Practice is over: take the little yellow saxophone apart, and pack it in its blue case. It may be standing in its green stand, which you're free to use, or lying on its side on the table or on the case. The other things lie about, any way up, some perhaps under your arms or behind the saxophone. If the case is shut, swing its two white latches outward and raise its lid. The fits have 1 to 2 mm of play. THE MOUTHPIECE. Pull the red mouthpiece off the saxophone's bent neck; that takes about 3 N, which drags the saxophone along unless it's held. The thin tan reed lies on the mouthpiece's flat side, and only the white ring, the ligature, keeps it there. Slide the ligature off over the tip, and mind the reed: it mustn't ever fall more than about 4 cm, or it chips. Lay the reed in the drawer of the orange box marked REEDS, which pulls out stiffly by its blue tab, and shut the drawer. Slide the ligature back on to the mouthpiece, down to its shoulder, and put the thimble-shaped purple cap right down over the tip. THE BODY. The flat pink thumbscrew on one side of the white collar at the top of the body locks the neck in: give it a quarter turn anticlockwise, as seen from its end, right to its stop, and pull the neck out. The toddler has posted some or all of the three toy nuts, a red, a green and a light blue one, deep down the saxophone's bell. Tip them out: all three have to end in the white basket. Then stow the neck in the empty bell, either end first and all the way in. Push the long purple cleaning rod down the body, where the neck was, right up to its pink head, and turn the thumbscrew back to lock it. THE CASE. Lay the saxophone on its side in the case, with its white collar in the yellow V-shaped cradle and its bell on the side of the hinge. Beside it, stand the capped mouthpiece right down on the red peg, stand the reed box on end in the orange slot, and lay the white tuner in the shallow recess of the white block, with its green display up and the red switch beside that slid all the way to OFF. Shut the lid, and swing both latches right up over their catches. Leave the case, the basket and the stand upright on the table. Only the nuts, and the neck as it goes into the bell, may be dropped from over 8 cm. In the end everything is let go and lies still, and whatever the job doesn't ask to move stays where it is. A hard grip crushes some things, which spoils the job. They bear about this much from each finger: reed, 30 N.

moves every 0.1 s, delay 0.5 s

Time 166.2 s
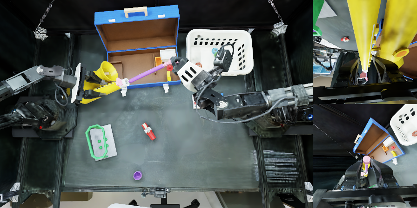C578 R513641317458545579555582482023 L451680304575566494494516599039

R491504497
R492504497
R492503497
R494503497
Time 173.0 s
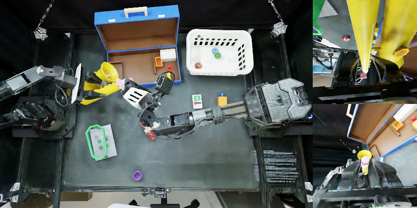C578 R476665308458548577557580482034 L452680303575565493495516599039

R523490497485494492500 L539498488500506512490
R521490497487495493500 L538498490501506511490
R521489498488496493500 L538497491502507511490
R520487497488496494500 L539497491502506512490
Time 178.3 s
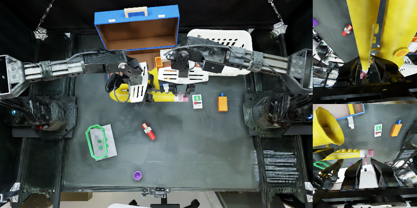C578 R521666294505597475599493492025 L498676295532593481506518598039

R499500496
R499499496
R499499496
R499499496
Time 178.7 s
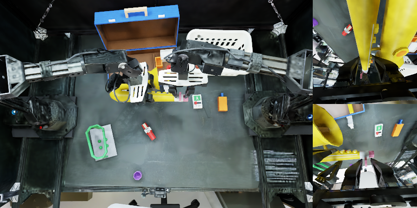C578 R521669293505597475599493492025 L498676295532593481506518598039

R499499496
R499499498
hold
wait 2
R500500500500500500475
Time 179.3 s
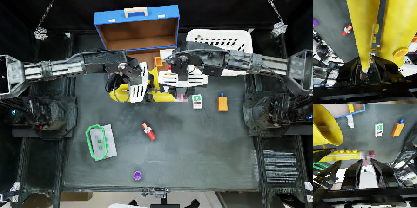C578 R521669292504597475600494493025 L498676295532593481506518598039

R500500500500500500475
R500500500500500500488
R501500500500500499494
R501500500500500499494
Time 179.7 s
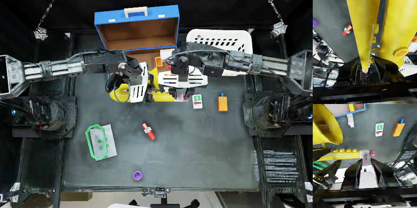C578 R521669292504597475600494494025 L498676295532593481506518598039

R501500500500500499494
hold
hold
hold
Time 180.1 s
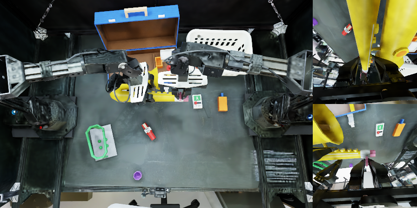C578 R520669292504597475600495494007 L498676295532593481506518598039

hold
R500501501500515496494
R500501501501529492494
R500501501501538490495
R500501500501540490494
R500501501501540490495
R501500501501540490495
R501500500501540490495
R501500500502540490495
R502500500502540490495
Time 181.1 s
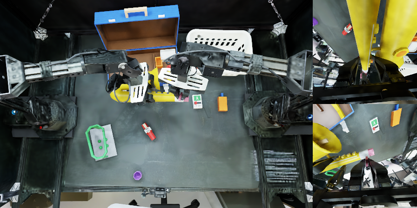C578 R520669291504597475590485460007 L498676295532593480506519598039

R502500500502540490495
R502500500501540491495
R502500500501540490495
R502500500501526494495
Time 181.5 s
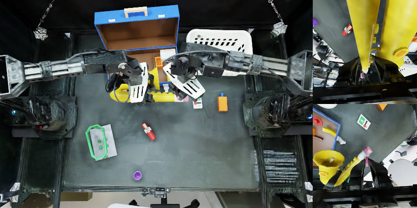C578 R520669292505597474556476421006 L498676295532593481506519598039

R502499499500511498495
hold
hold
hold
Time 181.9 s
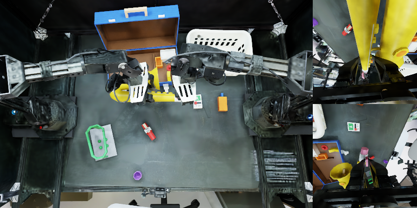C578 R520669292504597475507474404006 L498676295532593481506518598039

hold
hold
hold
hold
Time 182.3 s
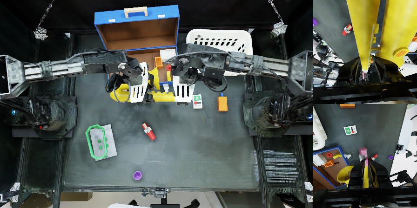C578 R520669292504597475492475404006 L498676295532593481506518598039

hold
hold
R501501500500501499525
R501501500500501499525
R499501500500500500518
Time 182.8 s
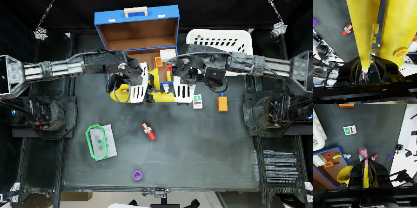C578 R520669292503597474491475404006 L498676294532593480506519598039

R498501501
R498501501 L501499501
R498501500
R498501501
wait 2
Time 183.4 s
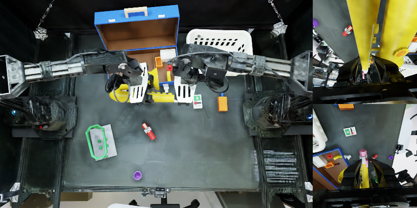C578 R521669292504597474490475404029 L498676294531593480506518598039

R498492503
R499484505
R504472507
R510465507
R511467506
R519471503502494502500
